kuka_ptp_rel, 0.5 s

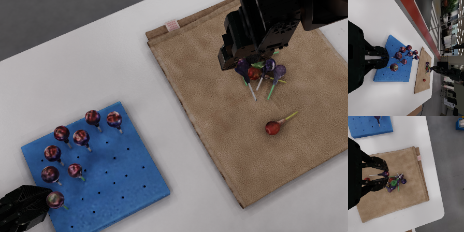R joints -66 -40 68 -74 -138 46 -75, 533 -252 87, 18 -10 -98, -23 -97 5, 24. L joints -19 41 -28 -87 10 16 -53, 491 147 27, 29 -73 -62, -94 -34 -3, 0. Camera 236 38 745, 36 -19 -91, -46 -89 0

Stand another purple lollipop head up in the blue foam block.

R: PTP_REL {A1 10.04, A2 -7.15, A3 -3.95, A4 -26.57, A5 11.18, A6 -18.42, A7 5.03}
R: GRIP(0.0)
L: PTP_REL {A1 0.10, A2 0.00, A3 0.01, A4 0.21, A5 0.00, A6 -0.39, A7 -0.06}
